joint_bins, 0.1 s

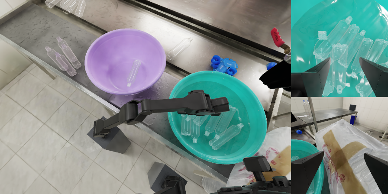R joints -45 50 62 -35 0 -1, 209 -441 334, 65 -65 -39, -71 -71 2, 82. L joints -50 130 130 -68 -18 -77, 376 -135 163, 45 -7 -89, 44 -85 30, 60. Camera 21 -53 840, 34 23 -91, 59 -81 1

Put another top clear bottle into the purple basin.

128 128 128 128 128 128 242 125 132 131 124 128 126 178
